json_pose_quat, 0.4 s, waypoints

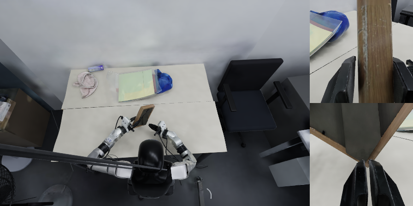R 318 22 88, 49 87 -5, 84 -48 -24, 2. L 328 99 173, 68 -72 -11, -72 -69 9, 28. Camera -120 -19 1192, 49 1 -87, 2 -100 0
{"right": {"position": [0.318, 0.022, 0.088], "rotation": [0.416, -0.665, -0.291, -0.548], "gripper": 0.002}, "left": {"position": [0.328, 0.099, 0.173], "rotation": [0.292, 0.697, -0.263, 0.600], "gripper": 0.028}}

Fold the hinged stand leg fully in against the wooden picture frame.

{"right": {"position": [0.292, -0.024, 0.102], "rotation": [0.426, -0.657, -0.286, -0.552], "gripper": 0.042}, "left": {"position": [0.330, 0.132, 0.165], "rotation": [0.280, 0.722, -0.131, 0.620], "gripper": 0.000}}
